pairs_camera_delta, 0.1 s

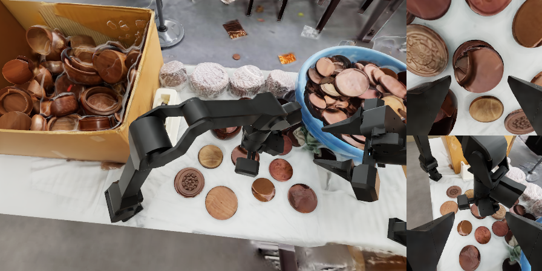R 247 20 417, -68 0 74, 44 -81 40, 76. L 134 55 652, -1 45 90, -24 87 -44, 86. Camera 657, 1 -44 -90

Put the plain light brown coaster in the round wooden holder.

R: position x=-22 y=+31 z=+30 rotation rx=-1.2 ry=+2.8 rz=-6.7 grip=-19 | L: position x=-10 y=+2 z=-16 rotation rx=-0.3 ry=+1.2 rz=-1.7 grip=-12
